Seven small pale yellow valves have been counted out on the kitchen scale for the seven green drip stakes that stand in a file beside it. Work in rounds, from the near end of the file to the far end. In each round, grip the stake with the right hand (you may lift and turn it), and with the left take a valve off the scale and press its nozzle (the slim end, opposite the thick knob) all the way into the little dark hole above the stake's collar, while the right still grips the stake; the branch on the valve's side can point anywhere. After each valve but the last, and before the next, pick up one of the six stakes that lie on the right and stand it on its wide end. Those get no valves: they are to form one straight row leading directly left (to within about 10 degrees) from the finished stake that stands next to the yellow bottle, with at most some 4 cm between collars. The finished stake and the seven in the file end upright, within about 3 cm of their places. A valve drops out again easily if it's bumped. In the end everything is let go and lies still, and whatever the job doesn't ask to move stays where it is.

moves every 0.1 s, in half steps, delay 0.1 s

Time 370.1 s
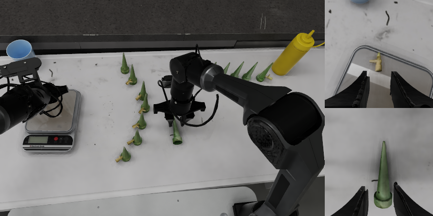C563 R524669321501598481600501509030 L427660340481583553594500535025

hold
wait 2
R502508500496502500500
R504516500492502499500
R504524502490502499500
R504526506490502501500
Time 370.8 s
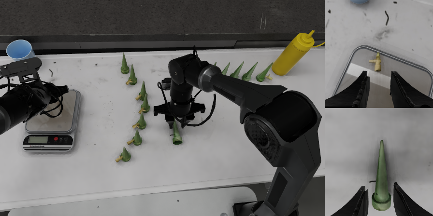C563 R525671320503597478600499509030 L427660340481583553594500535025

R499520508492502503500
R495516508494500506500
R493508508496500506500
R493508508
R493508508498502504500
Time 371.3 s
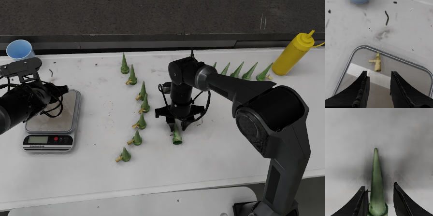C563 R526677320504596472600499509030 L427660340481583553594500535025

R493510508496502504500
R491508509
R491502507
R491496507
R493496508
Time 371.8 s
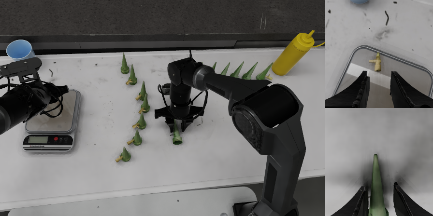C563 R526679320504595470600498509030 L427660340481583553594500535025

R493496508
R494496506
R494498506
R496498504
R498498504
hold
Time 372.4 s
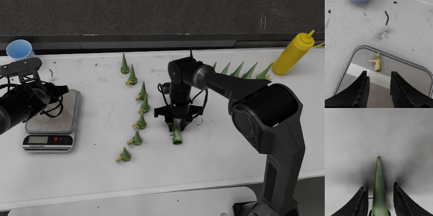C563 R525679321502595470600500508030 L427660340481583553594500535025

hold
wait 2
R500498500500500500470
R500498500500500500470
R500498500500500500484
R500498500500500500488
